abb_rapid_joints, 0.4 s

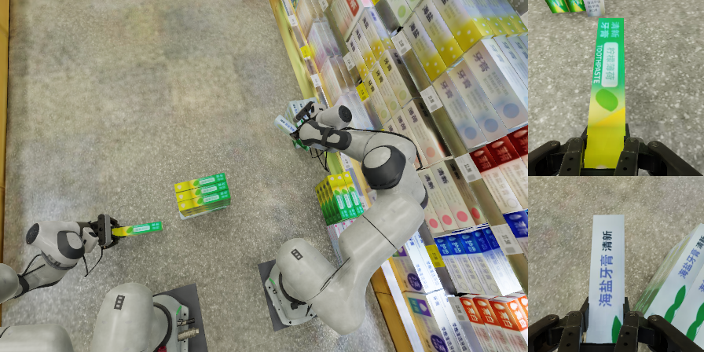R joints 118 -64 -145 -101 -27 162 -56, 626 -480 207, 34 23 -91, 57 -82 0, 38. L joints 74 70 -25 -119 33 159 119, 366 401 65, -1 -45 -89, -100 6 -2, 38. Camera 101 -24 1317, 28 -21 -94, -26 -96 13
T_ROB_R: MoveAbsJ [117.9,-63.9,-145.1,-100.8,-26.6,162.1,-55.9], vmax, fine, tool0;
T_ROB_R: g_MoveTo 38.1;
T_ROB_L: MoveAbsJ [73.7,69.7,-25.5,-118.8,33.3,159.5,118.8], vmax, fine, tool0;
T_ROB_L: g_MoveTo 38.0;

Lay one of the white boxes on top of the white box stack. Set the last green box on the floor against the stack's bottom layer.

T_ROB_R: MoveAbsJ [123.2,-67.1,-148.7,-89.3,-22.9,161.2,-45.4], vmax, fine, tool0;
T_ROB_R: g_MoveTo 0.0;
T_ROB_L: MoveAbsJ [67.5,65.4,-23.0,-124.4,33.4,166.3,109.8], vmax, fine, tool0;
T_ROB_L: g_MoveTo 0.0;
